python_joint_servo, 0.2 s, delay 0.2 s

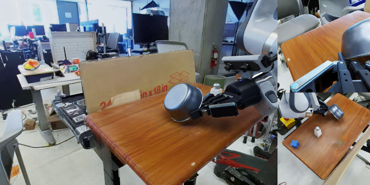R joints -5 33 -12 -133 96 106 24, 498 61 41, 43 83 -35, 85 -50 -15, 6. Camera 265 417 245, 76 -56 -34, -59 -81 0
arm.servo_j([-0.090, 0.570, -0.213, -2.322, 1.681, 1.854, 0.417])
arm.gripper.move(0.006)

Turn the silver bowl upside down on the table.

arm.servo_j([-0.091, 0.571, -0.213, -2.322, 1.681, 1.853, 0.422])
arm.gripper.move(0.005)
